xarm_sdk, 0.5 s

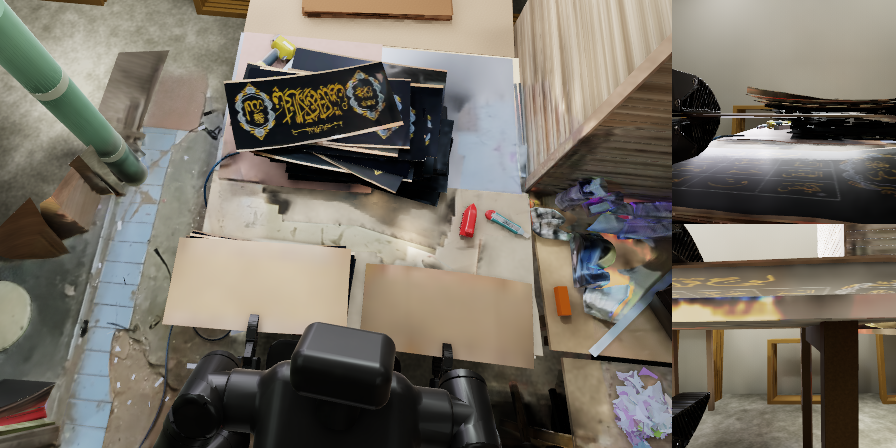R 177 -331 -31, 100 -3 -4, -4 0 -100, 97. L 183 250 97, 100 4 -1, -1 0 -100, 2. Camera 62 21 1384, 32 2 -95, 10 -100 2
right.set_servo_cartesian([177.3, -330.5, -31.4, -92.2, 0.0, -92.0])
right.set_gripper_position(780)
left.set_servo_cartesian([182.5, 249.6, 96.5, -90.7, 0.0, -88.0])
left.set_gripper_position(19)

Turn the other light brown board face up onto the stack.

right.set_servo_cartesian([159.3, -329.3, -31.1, -93.8, 0.2, -91.8])
right.set_gripper_position(770)
left.set_servo_cartesian([184.3, 250.3, 125.2, -90.2, 0.0, -88.0])
left.set_gripper_position(0)
